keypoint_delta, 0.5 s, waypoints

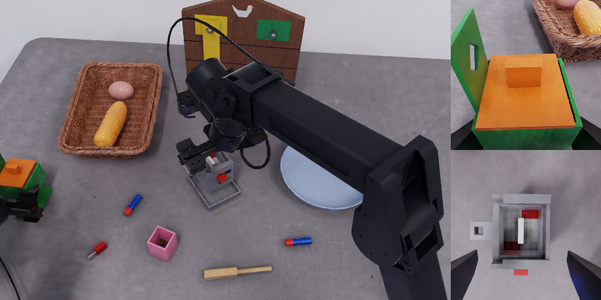R -12 623 509, -17 94 31, 86 -1 51, 80. L -398 697 484, 12 43 89, 99 -1 -13, 64. Camera 743, 0 77 64, 100 0 0

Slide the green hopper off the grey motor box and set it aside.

R499497500492498501500500506 L500501499458501505539501494
